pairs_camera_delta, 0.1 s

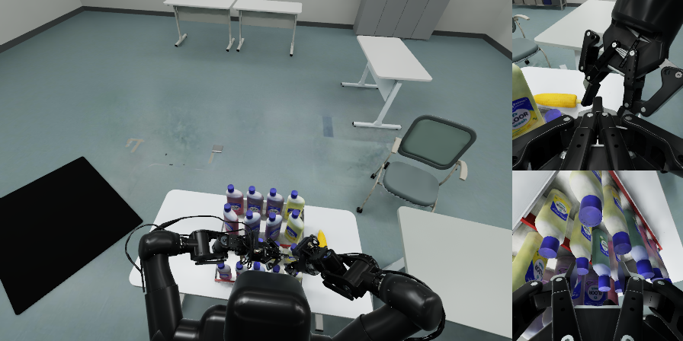R 142 374 960, -38 28 88, -72 51 -47, 53. L 117 345 933, 91 27 32, 1 75 -66, 0. Camera 1223, 3 -65 -76

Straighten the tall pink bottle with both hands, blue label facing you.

R: position x=-24 y=-40 z=-16 rotation rx=+1.6 ry=-1.5 rz=-0.6 grip=-3 | L: position x=-37 y=-42 z=-19 rotation rx=+1.0 ry=-3.0 rz=-5.9
